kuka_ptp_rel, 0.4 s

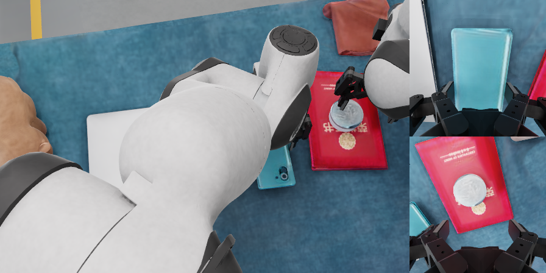R joints -89 19 75 -140 -23 134 -15, 441 -340 125, -12 6 -99, -44 -90 -1, 85. L joints -41 35 -1 -110 -7 138 -80, 431 -165 30, -15 0 -99, -2 -100 0, 71. Camera 148 17 905, 35 -6 -94, -16 -99 0

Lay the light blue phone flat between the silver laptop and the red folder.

R: GRIP(85.0)
L: PTP_REL {A1 -0.04, A2 1.42, A3 -0.06, A4 0.55, A5 -0.06, A6 0.86, A7 0.05}
L: GRIP(31.1)
